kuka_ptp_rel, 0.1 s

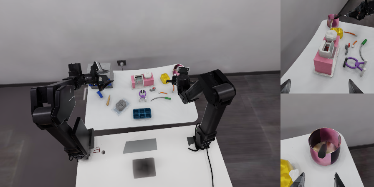R joints 14 107 29 50 23 10, 412 -279 102, 87 -19 -46, -20 -98 2, 35. L joints 1 100 55 -1 61 45, 389 152 205, 31 -88 -36, -94 -33 0, 67. Camera -115 12 931, 46 -3 -89, -10 -100 -2

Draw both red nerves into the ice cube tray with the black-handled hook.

R: PTP_REL {A1 -0.48, A2 1.25, A3 1.29, A4 0.28, A5 -0.53, A6 -0.29}
R: GRIP(34.3)
L: GRIP(67.5)
